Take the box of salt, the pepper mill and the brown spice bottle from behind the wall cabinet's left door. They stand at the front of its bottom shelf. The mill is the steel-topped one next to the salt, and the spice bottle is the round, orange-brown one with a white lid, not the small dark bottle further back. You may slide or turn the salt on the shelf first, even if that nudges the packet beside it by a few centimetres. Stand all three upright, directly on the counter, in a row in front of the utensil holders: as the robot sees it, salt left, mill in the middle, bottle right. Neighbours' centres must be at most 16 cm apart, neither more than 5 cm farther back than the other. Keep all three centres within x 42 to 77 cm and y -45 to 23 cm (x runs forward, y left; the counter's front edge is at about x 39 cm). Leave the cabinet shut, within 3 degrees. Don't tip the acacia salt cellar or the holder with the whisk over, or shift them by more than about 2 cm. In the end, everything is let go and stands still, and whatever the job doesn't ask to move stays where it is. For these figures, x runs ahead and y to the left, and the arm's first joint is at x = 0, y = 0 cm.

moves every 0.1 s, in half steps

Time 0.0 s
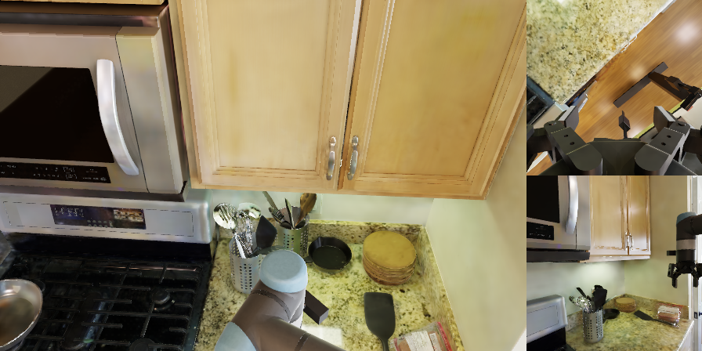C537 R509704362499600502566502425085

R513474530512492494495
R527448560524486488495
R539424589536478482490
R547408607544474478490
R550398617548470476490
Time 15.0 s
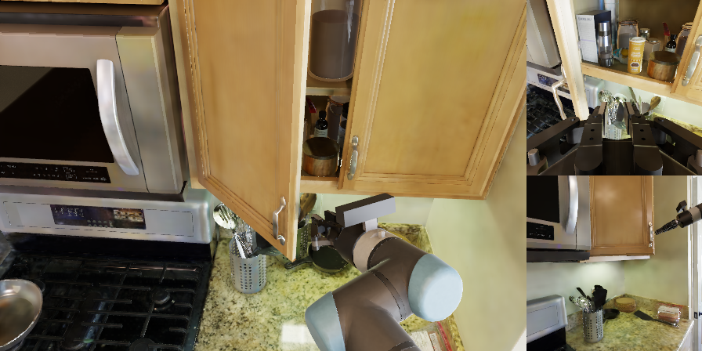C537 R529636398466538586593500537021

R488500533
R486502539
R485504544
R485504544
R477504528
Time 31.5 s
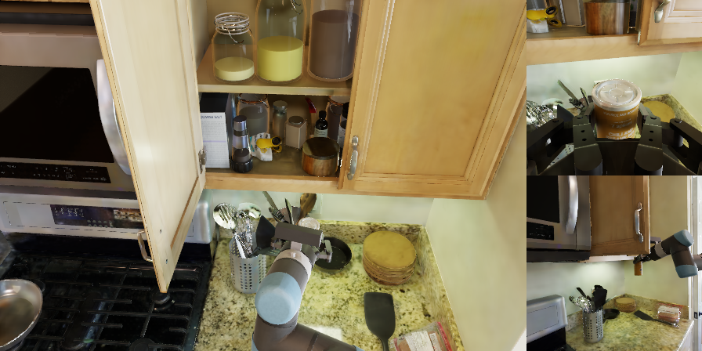C537 R529676428529535589595500469044

R523554527500502500490
R535590541
R545628553500504500490
R553664559500506500490
R557698557500508500490
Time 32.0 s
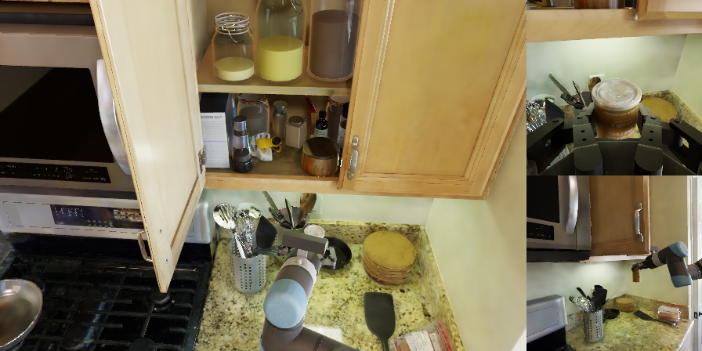C537 R534690434530534589595500468044

R559726549500508500490
R554748535500510500490
R539698521500508500490
R532704507500508500490
R526710492500508500490
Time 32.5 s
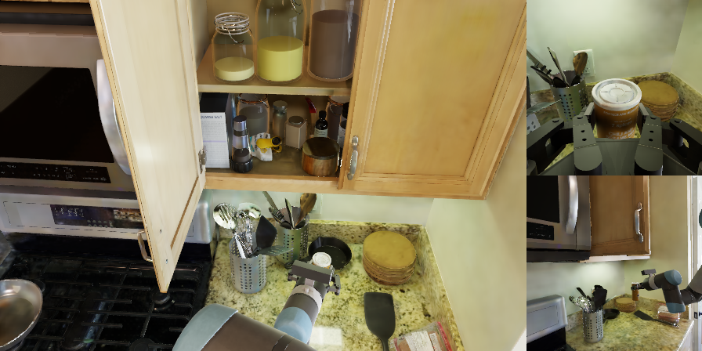C537 R541719440534534588593500464044

R521724476500508500490
R514732461500508500490
R505724446500508500490
R498704439500508500490
R492674437500508500490
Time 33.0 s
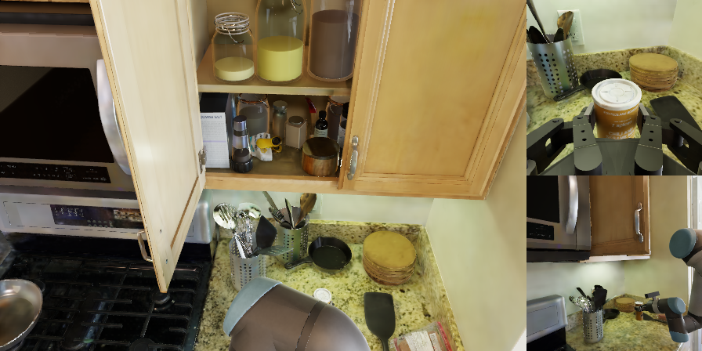C537 R543754434538534586592500460044

R490640443500506500490
R490602453
R493566470
R494540481
R496522489
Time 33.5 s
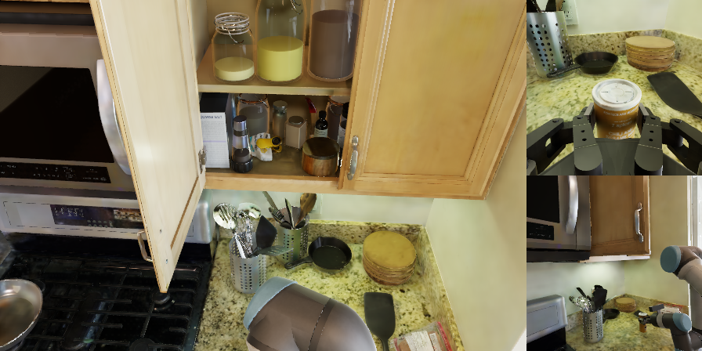C537 R542768428540534585591500458044

R498512493
R498508496
R500506497
R500504497
hold
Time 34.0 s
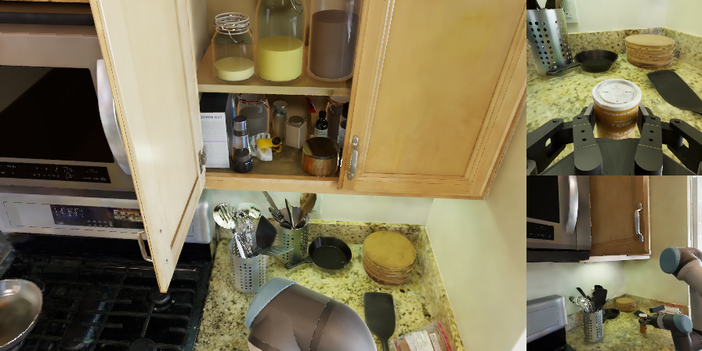C537 R542769428540534585591500458044

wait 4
R502506501
R502512501
R500516500
R499516502
R499512502500500500519
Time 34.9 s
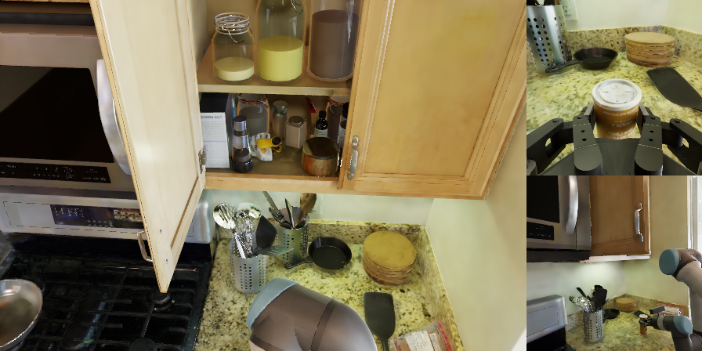C537 R542771428540534585591500458044

R500508503500500500519
R500504503500500500519
R500502503500500500519
R482474464500500500513
R465448427
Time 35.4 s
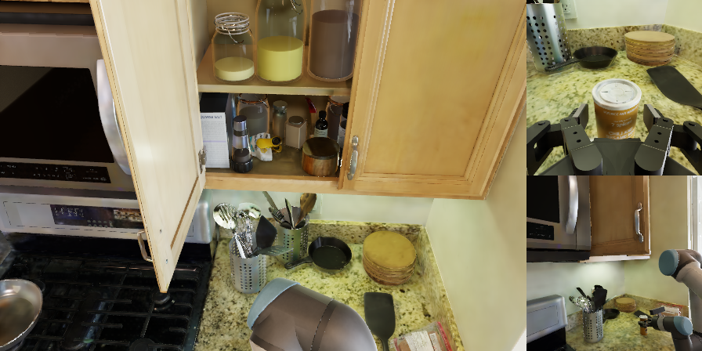C537 R542771426540535585591500458063

R461402429500498500500
R465366444500494500500
R461342479501484498500
R458332509501476498500
R449330532501466498500
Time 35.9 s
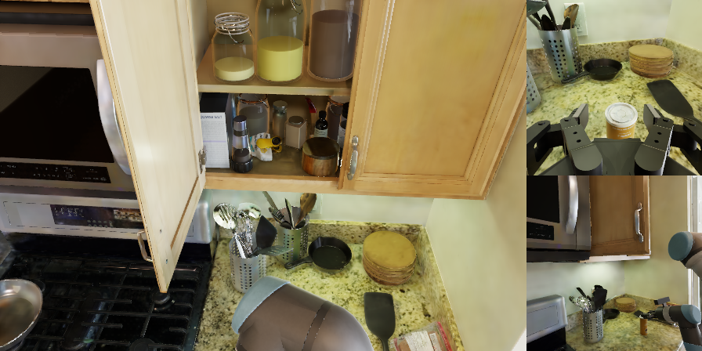C537 R536753420535534587593500462063

R443330547500460500500
R453370540500466500500
R449370545500464500500
R449368549500462500500
R443354557500458500500
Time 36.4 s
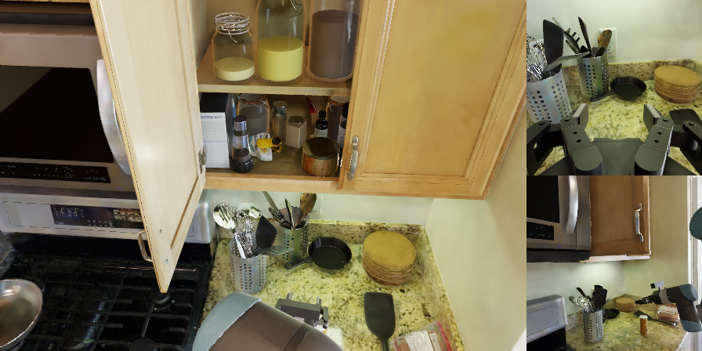C537 R528732427518535592598500480063

R439344562501454498500
R451374549501464498500
R450370547501462498500
R449366549501462498500
R444354555500458500500
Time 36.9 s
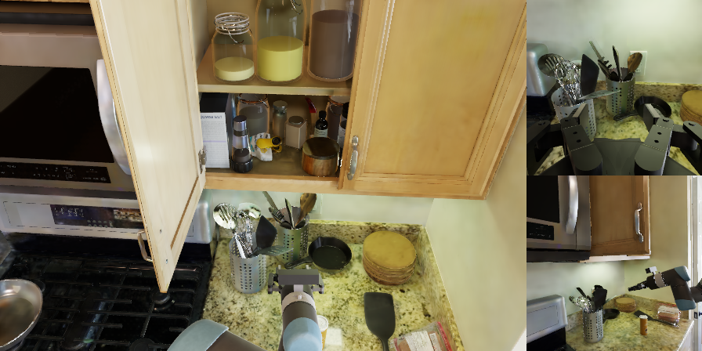C537 R521715435501535594600500499063

R437342561500454500500
R450374547500464500500
R447370548501462498500
R444366548503460500500
R439354555503456500500
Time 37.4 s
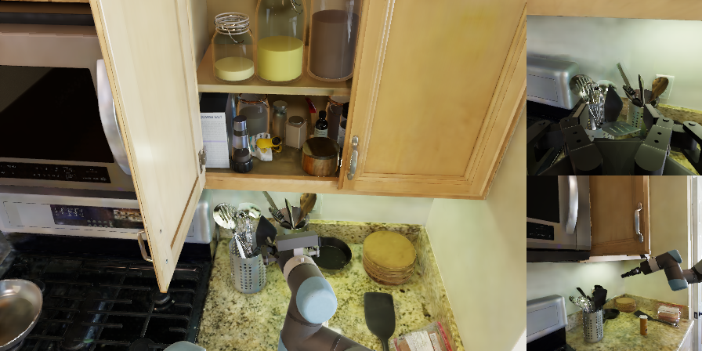C537 R513693444480535592598500521063

R434342558503454500500
R447372545500464500500
R445368547500464500500
R444364548500462500500
R441354559501464498500
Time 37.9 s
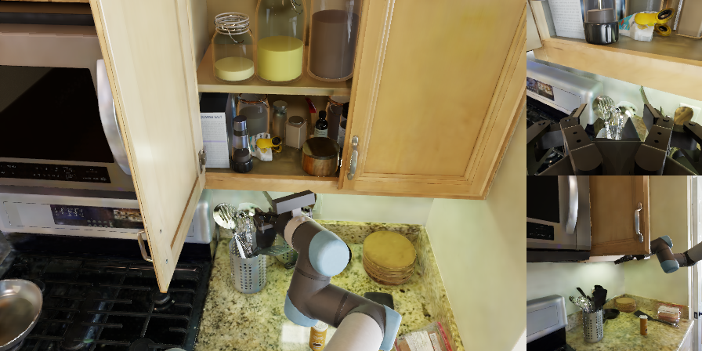C537 R505673452462535586591501541063

R440344567501464498500
R452378554501474498500
R457378561500480500500
R460376567500484500500
R468402556500490500500
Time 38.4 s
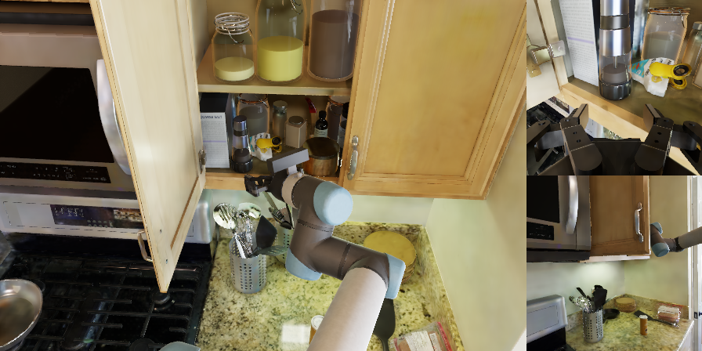C537 R499654461451535580585500552063

R476428539500492500500
R483458522
R489478512
R494490505
R495494504
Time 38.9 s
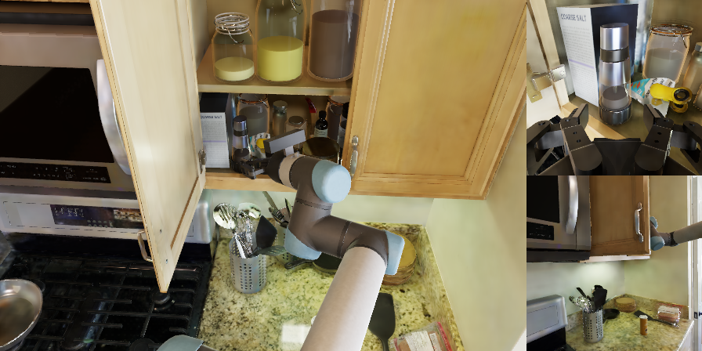C537 R497647465449535579584500554063

R494498501
R497498500
hold
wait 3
R494502508
R488502519
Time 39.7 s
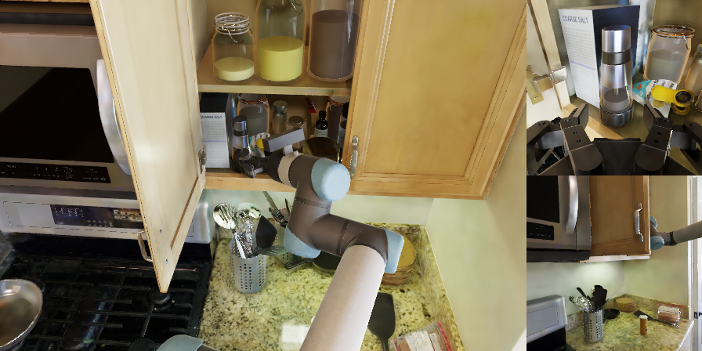C537 R496647466449535578584500555063

R481504528
R481502528
R481502533
R478502536
R477502538
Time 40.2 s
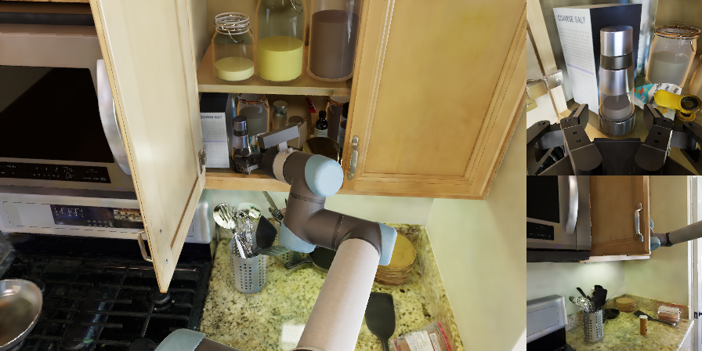C537 R493647470448535578584500555063

R475502541
R473502543
R473500543
R475500541
R477500538
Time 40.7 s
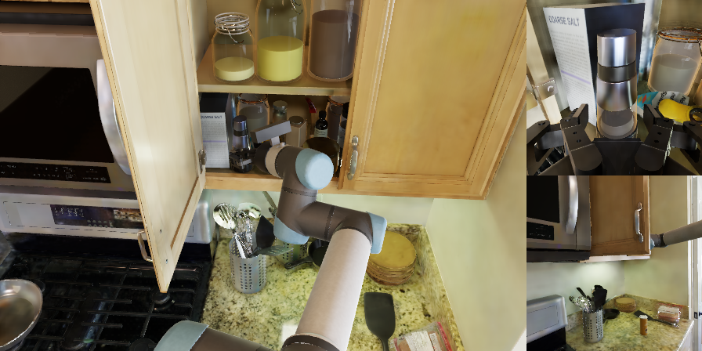C537 R489647476448535578584500555063

R479500534
R484500525502502501487
R490500517502502501487
R494500511502502501460
R497500508500502500460
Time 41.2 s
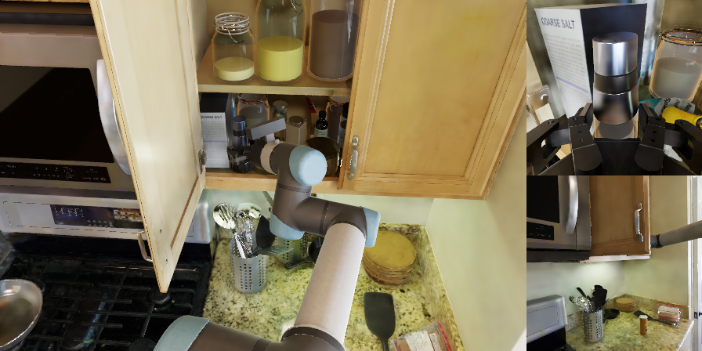C537 R487648480449534579584500554051

R499500504500500500460
R500500503500500500460
R500480500500500500460
R500462500
R521438466
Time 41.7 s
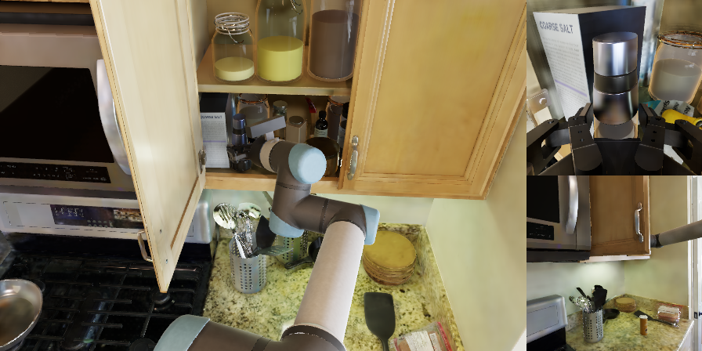C537 R487647480449534579584500554051

R544418431
R564404398
R579394374
R565418396
R567416390
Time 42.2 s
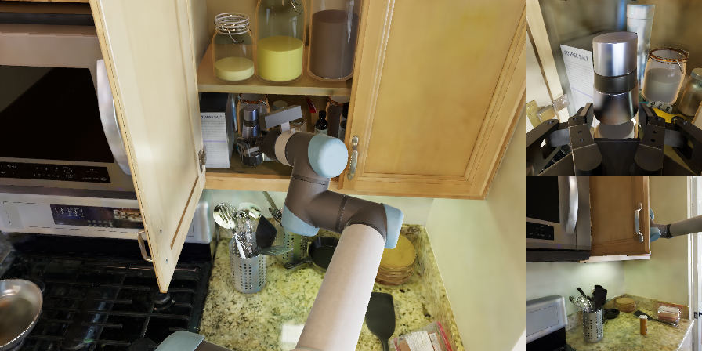C537 R495634468449534579584501554051

R570416385
R555432409
R538450431
R522468457
R511482476
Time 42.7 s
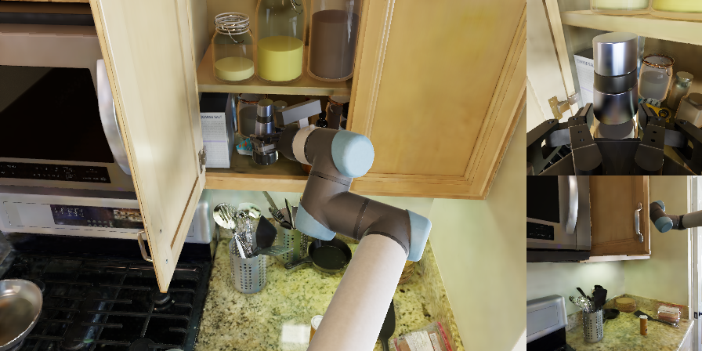C537 R503625456449534579584501554051

R506490485
R503494490
R502496491
R501498496
hold
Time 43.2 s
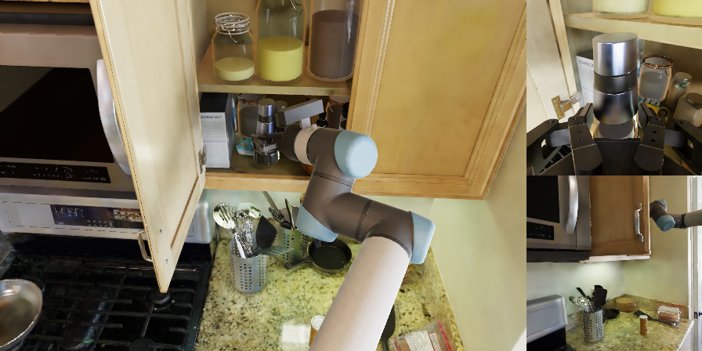C537 R503624455449534579584500554051

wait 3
R499510502498502499490
R501532498497508498490
R505566494495516496490
R508604483494526495490
R510640470495538494490
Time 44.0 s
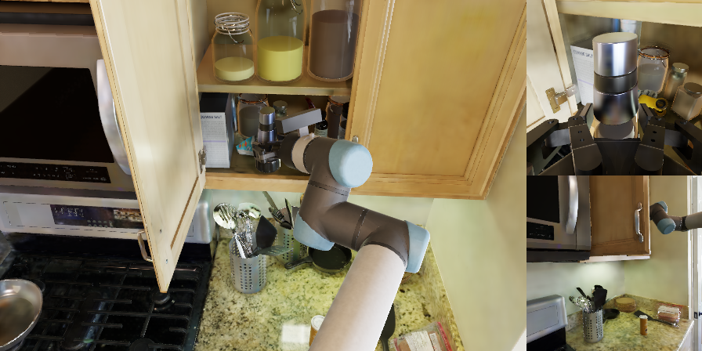C537 R504631454454536581587500549051

R511666451495548494490
R513684432496556495490
R513688412500560497490
R512684397503562500490
R509670384506560502490
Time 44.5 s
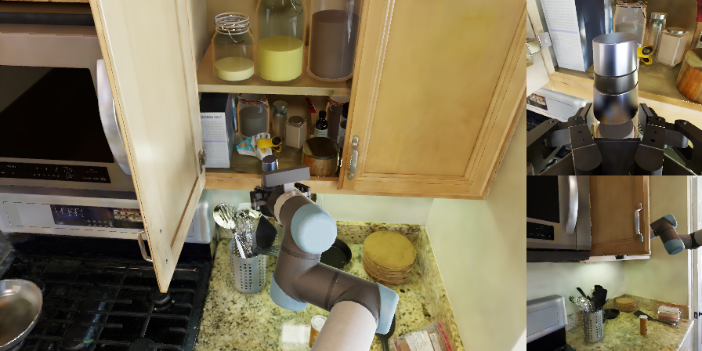C537 R506655446476539589596499526051

R508648382509554504490
R505620389509546504490
R504586411509534504490
R501554438506524502490
R499530464504514501490
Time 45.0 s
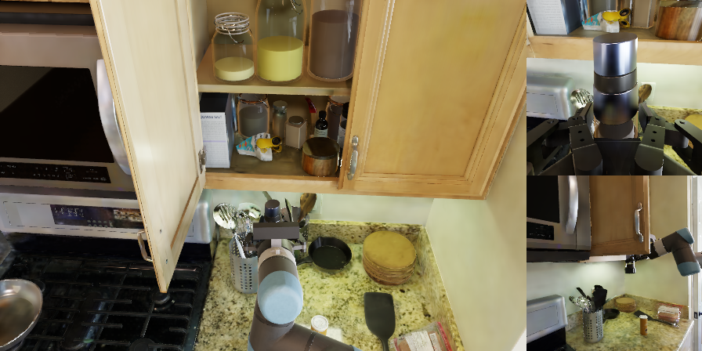C537 R507675429499535594600500501051

R499514482502508501490
R499506492
R498502496
hold
hold
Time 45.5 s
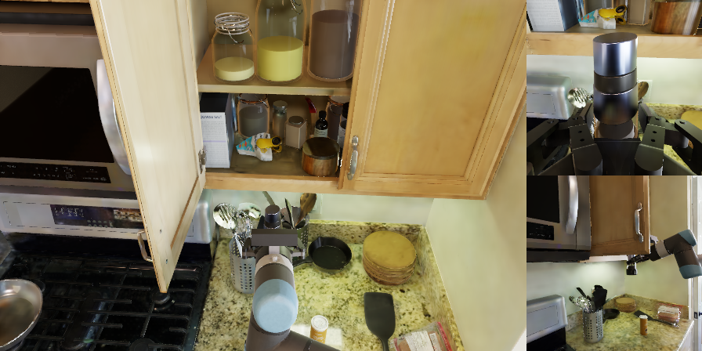C537 R507676428501535594600500498051

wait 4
R502506504
R508522513
R516548529500502500490
R525582546500506500490
R533618559500508500490
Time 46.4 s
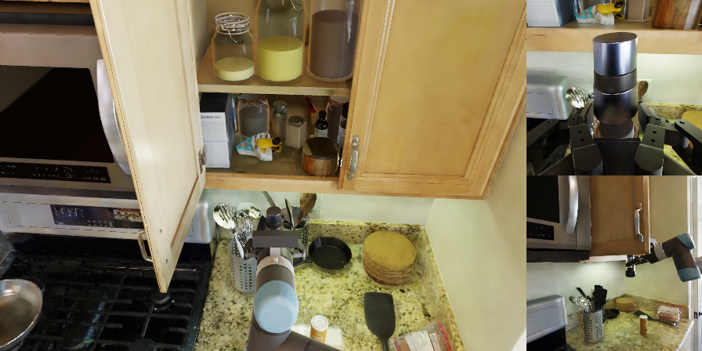C537 R509680430502534594600500498051

R539652569498512499490
R539686571498514499490
R537714567498516499490
R533738557497516500490
R525754541499518502490
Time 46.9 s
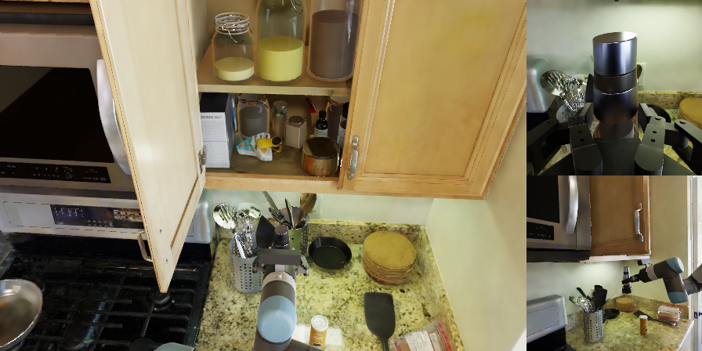C537 R514707441509534593600500490051

R517700525499514502490
R510704507499514502490
R504706491500514500490
R498718476500516500490
R493724460500516500490
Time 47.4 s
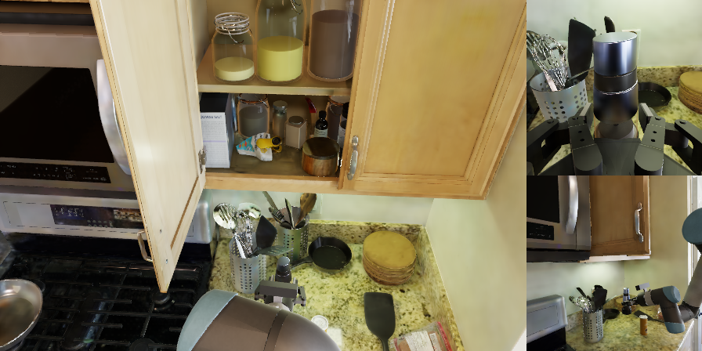C537 R516739442516534592598500483051

R488714446500516500490
R485696436500514500490
R484668434500512500490
R485636439500510500490
R489598452500508500490
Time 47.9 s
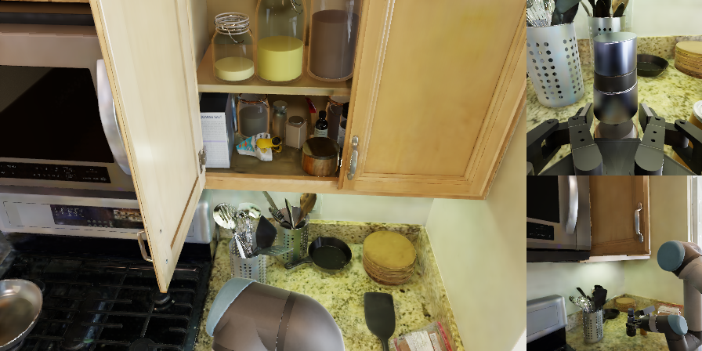C537 R514766434523534591597500476051

R492564467
R496538479
R498522489
R499514494
R500508497
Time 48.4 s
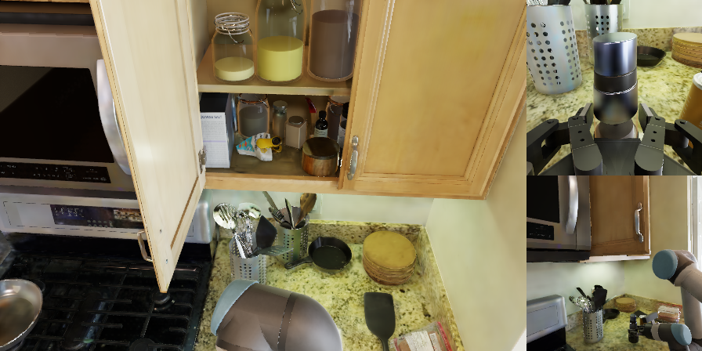C537 R513772431525534591597500474051

R500504500
hold
hold
hold
hold
hold
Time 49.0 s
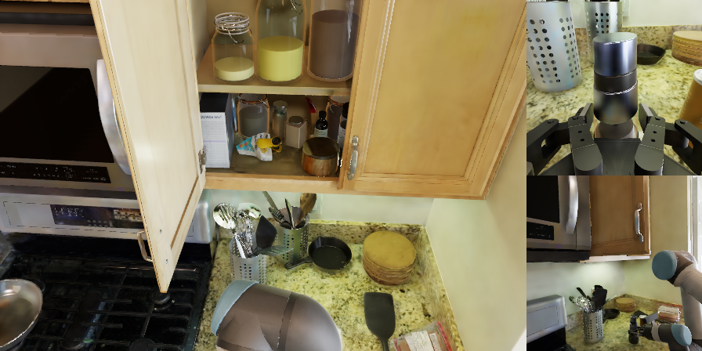C537 R513773430525534591597500474051

R500496500
R500496500
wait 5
R500506500
R500512500
R500516500
R500518500
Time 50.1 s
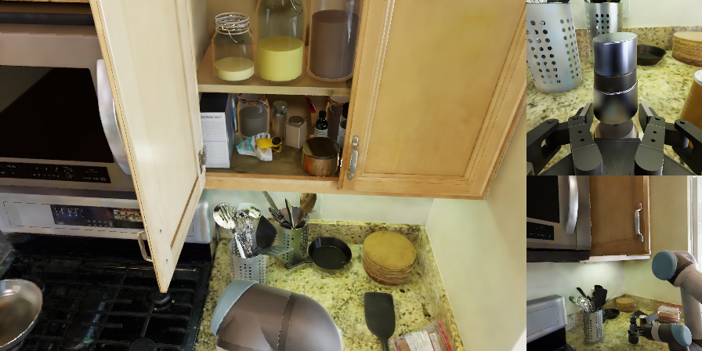C537 R513773430524534591597500474051

R500516500499500502514
R500514500499500502511
R500512500499500502511
R502510501499500502511
R490482460500500500508
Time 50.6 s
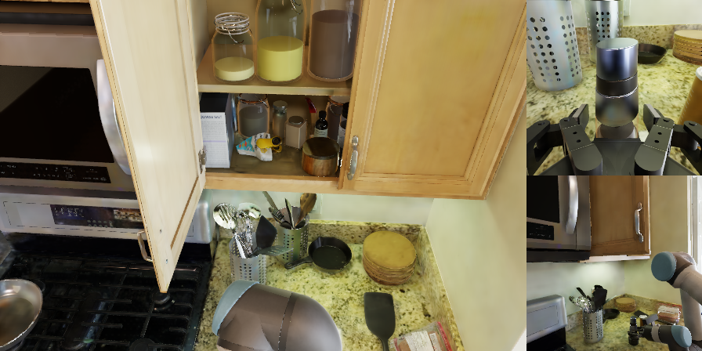C537 R513774430524534591597500474063

R480454420
R478410422
R479372437500498500500
R475346474500492500493
R469334505503486500493
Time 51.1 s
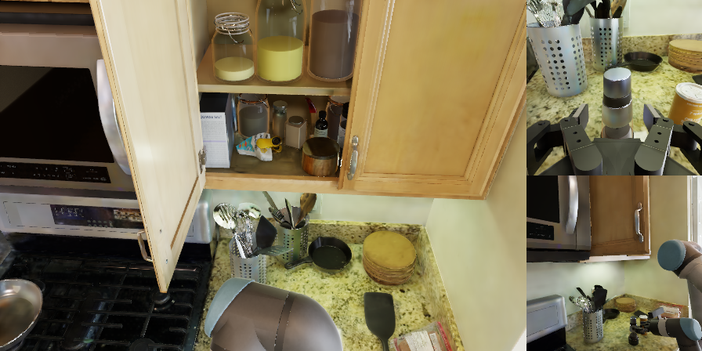C537 R510760422523534591597500475063

R460330530503480500487
R454330548504476501487
R448330556504472501487
R458370546504478501488
R457370548504478501493
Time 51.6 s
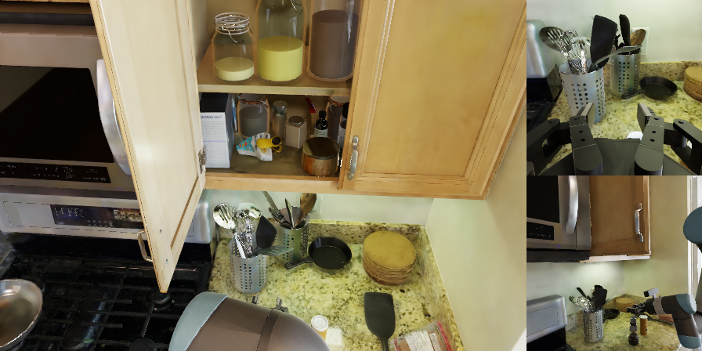C537 R504736428512532594599501487046

R455368551506476499488
R453356557506474499494
R448344563506472499487
R446336567507470500487
R457372551504478501487
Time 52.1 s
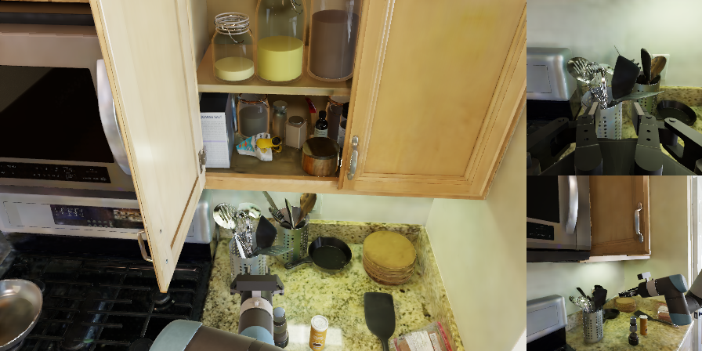C537 R497715437500529596600501500034

R456370549504478501487
R455366551506476499493
R451354556506474499488
R446342562506472499493
R445334564507470500487
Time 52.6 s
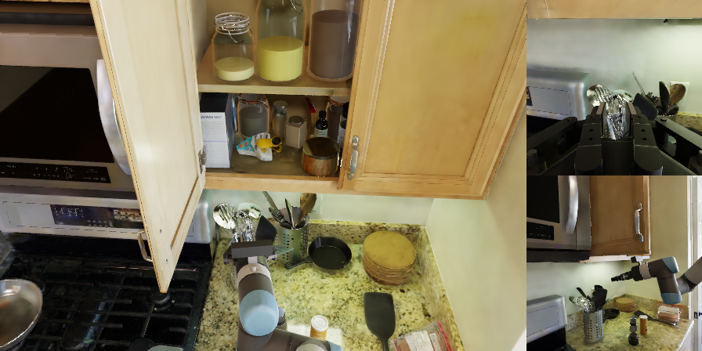C537 R491694446488526596599501512021

R456372549504478501487
R456370549504476501493
R456368552506476499488
R451354559506474499493
R450346570506476499490
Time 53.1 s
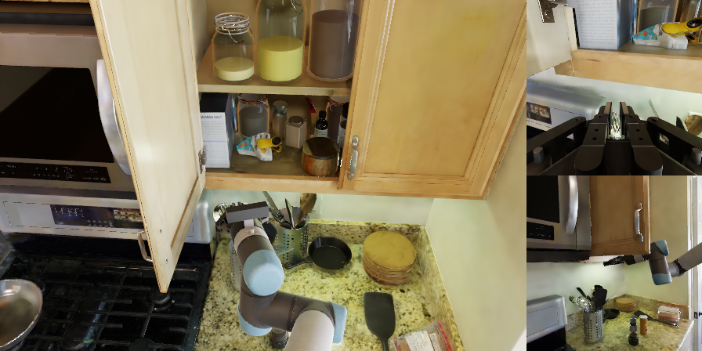C537 R484674454476523594597501525008

R449340579506478499491
R459378562504484501494
R462382571502488501500
R465386581502490501500
R472412569500494500500
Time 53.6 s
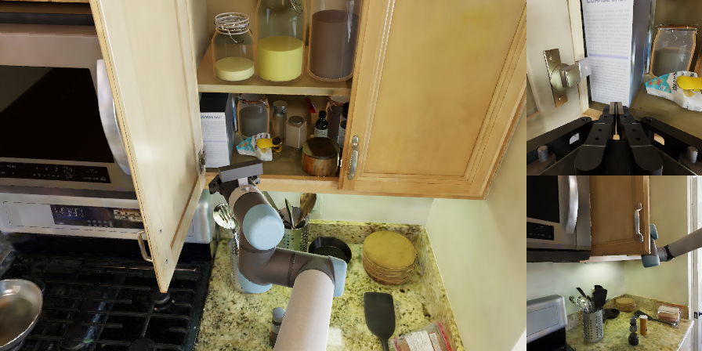C537 R478653465468521592594500533001

R479440552
R487466530
R492486517
R496496509
R496502505
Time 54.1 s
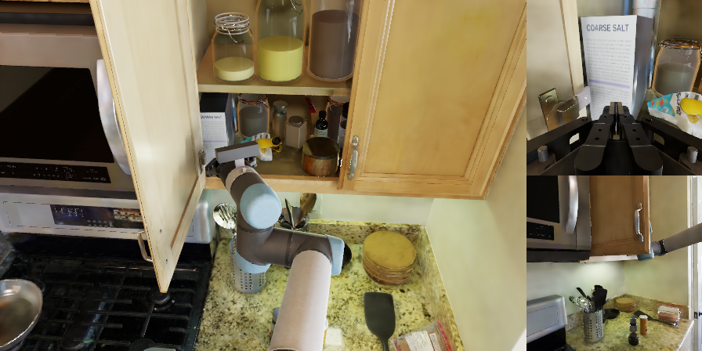C537 R477647469467520592594500534001

R498504503
R499504502
hold
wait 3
R497500510
R493500522
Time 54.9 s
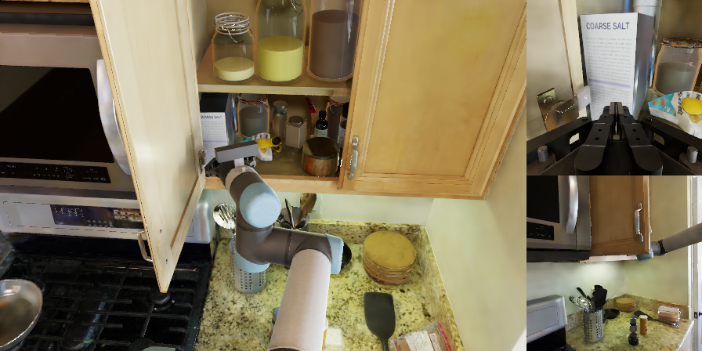C537 R476648470467521592594500534001

R489500532
R487500538
R497500540
R509498539
R519498539
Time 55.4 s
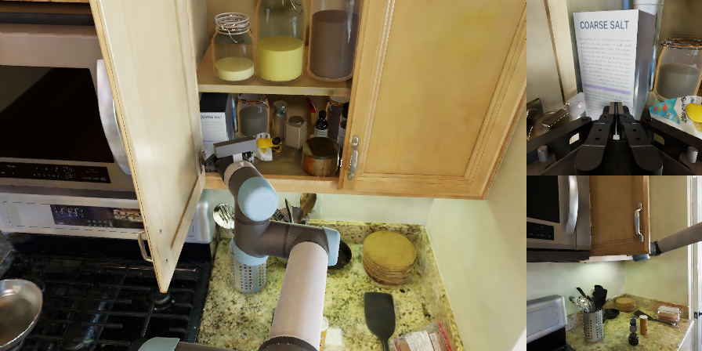C537 R475648475467521592594500534001

R527498537
R531498538
R529500531
R532500531
R532500531
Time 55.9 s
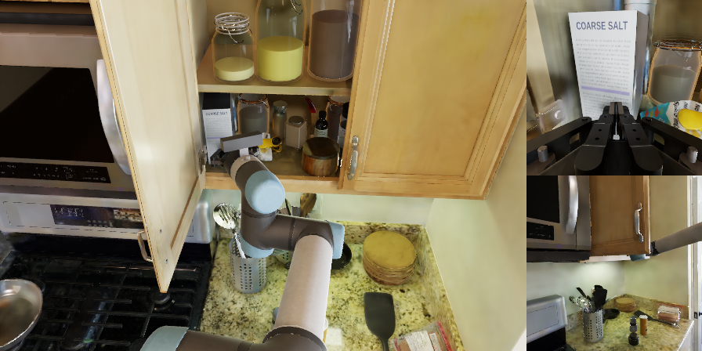C537 R479648480467521592594500534001

R535500533
R537500535
R535500533
R530500527
R524490511500500500524
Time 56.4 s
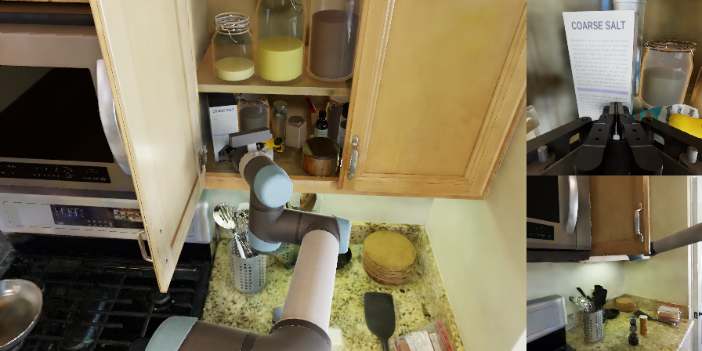C537 R483648485467521592594500534001

R521480496500500500524
R503456492502500501540
R484432495504500501540
R481436496504500501540
R482448497504500501540
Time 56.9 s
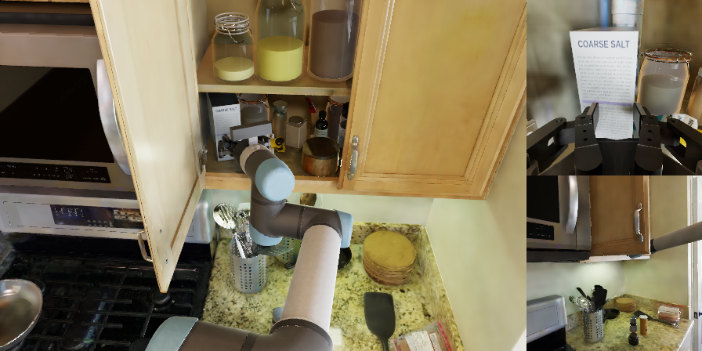C537 R483643485466520592594500534041

R488464496503500500540
R492478497502500501540
R497484498502500501529
R498488496502500501518
R498490496502500501505
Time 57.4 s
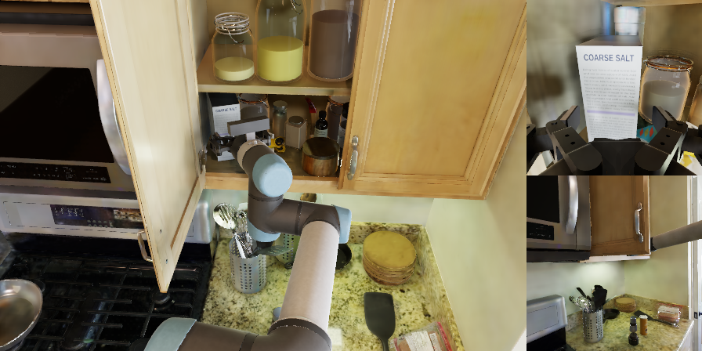C537 R482640485466520592594500534084

R500492497
R500494497
hold
hold
hold
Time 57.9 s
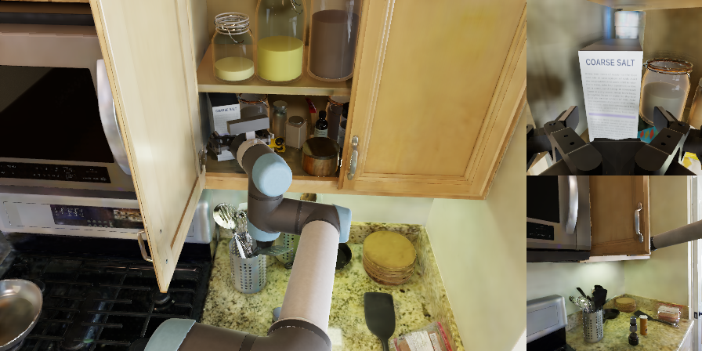C537 R482639485466519592594500534085

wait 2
R496504512500498500500
R489504522498496499500
R483504532498494499500
R483506532498494499500
R483506537498494499500
R482508541500494500500
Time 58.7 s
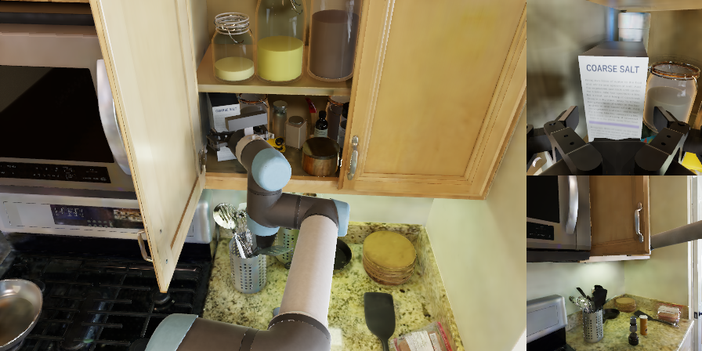C537 R480638488464519591593500537085

R482508544500494500500
R493510547500500500500
R505510546497504500500
R510510540497508500500
R509510542497510500500
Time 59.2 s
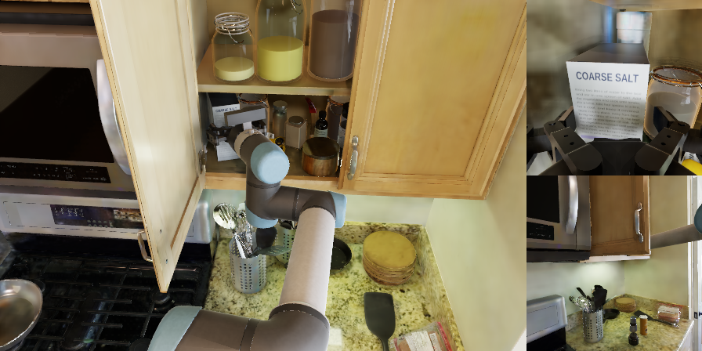C537 R479638494464518592593500536085

R502510544497512500500
R500510537497510500500
R497510530497508500481
R498512523497506500481
R498512516499504502460
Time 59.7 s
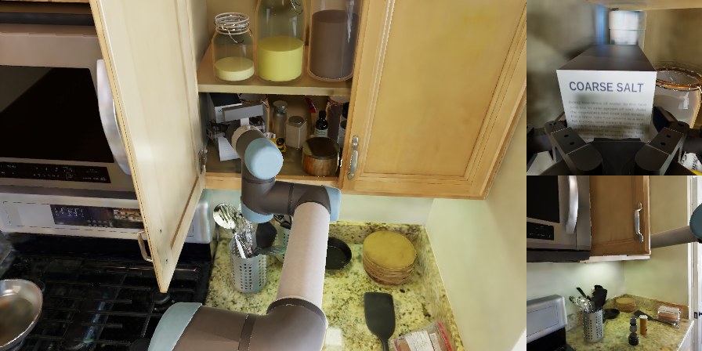C537 R479638498468519593595500532077

R499512512499502502460
R500512510499502502460
R501512508497500500460
R501512508497500500460
R500512507497500500460
